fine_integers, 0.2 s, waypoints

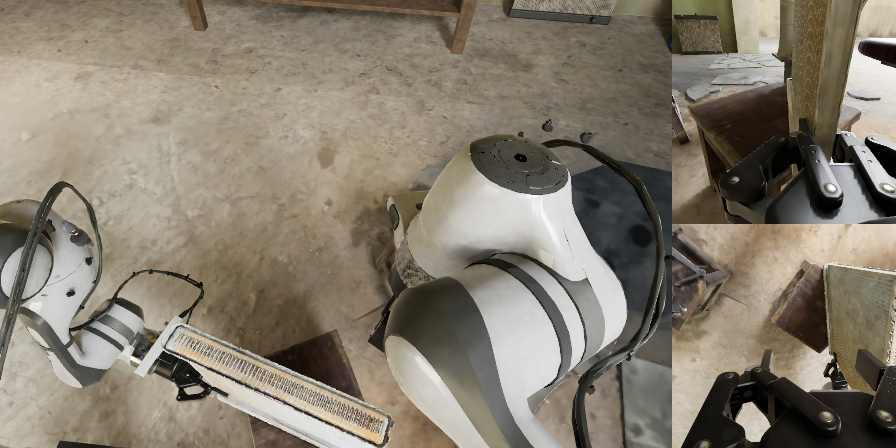R 260 -109 445, 5 15 -99, -89 46 2, 87. L 210 221 62, -29 -94 -17, -96 29 1, 23. Camera 35 -45 978, 58 5 -81, 9 -100 0
26023,-10925,44492,-15638,25816,1492,8706,20968,22051,6153,11004,-14658,9133,2279

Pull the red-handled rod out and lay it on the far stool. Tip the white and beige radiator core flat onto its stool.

18875,-6867,46091,-16264,25619,1468,8863,20973,22046,6174,11015,-14649,9156,18
